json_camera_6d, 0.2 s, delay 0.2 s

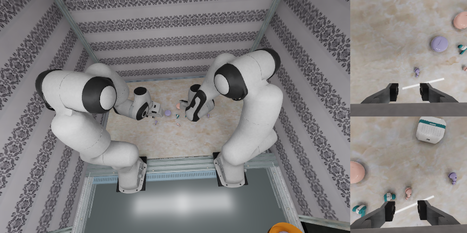R 133 -28 1069, 4 48 88, 95 26 -19, 35. L -177 -3 1024, 4 48 87, 98 14 -12, 36. Camera 981, -5 -49 -87
{"right": {"position": [0.133, -0.028, 1.069], "rotation": [0.319, -0.837, 0.444, 0.947, 0.260, -0.190], "gripper": 0.035}, "left": {"position": [-0.177, -0.003, 1.024], "rotation": [0.182, -0.864, 0.470, 0.983, 0.141, -0.120], "gripper": 0.036}}

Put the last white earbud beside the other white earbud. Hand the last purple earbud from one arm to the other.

{"right": {"position": [0.103, -0.027, 1.087], "rotation": [0.392, -0.809, 0.438, 0.919, 0.322, -0.229], "gripper": 0.037}, "left": {"position": [-0.152, 0.009, 1.065], "rotation": [0.200, -0.858, 0.473, 0.979, 0.152, -0.138], "gripper": 0.038}}
